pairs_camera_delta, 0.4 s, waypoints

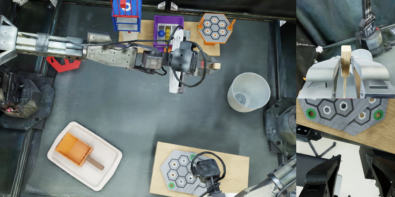R 156 295 713, -4 30 95, 98 -16 9, 42. L 166 -83 677, 96 7 28, -10 99 8, 13. Camera 916, 1 -30 -96

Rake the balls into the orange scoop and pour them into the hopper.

R: position x=+3 y=+6 z=+9 rotation rx=+0.5 ry=+1.5 rz=-0.8 grip=+1 | L: position x=+49 y=-13 z=-1 rotation rx=-10.6 ry=+7.8 rz=+1.1 grip=-13
